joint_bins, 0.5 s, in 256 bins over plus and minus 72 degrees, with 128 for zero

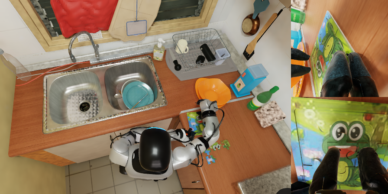R joints -80 -68 75 31 39 86 53, 281 -309 31, 5 2 -100, 19 -98 -1, 22. L joints -56 -17 -79 21 17 25 -13, 186 -262 13, 22 -88 -43, -47 29 -83, 0. Camera -118 26 1010, 47 2 -88, 7 -100 2

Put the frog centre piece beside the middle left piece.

132 133 123 134 133 127 117 71 128 128 128 128 128 128 128 0
